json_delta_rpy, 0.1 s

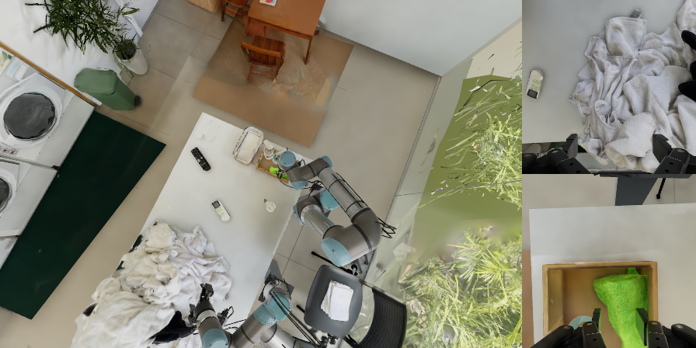R 300 -355 87, 0 0 -100, -3 100 0, 44. L 378 364 424, 48 0 -88, 1 100 1, 87. Camera 300 -69 1551, 7 -14 -99, -89 -46 0

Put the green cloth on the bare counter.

{"right": {"position": {"x": 0.0, "y": 0.0, "z": -1.0}, "grip": 0.58}, "left": {"grip": 1.00}}
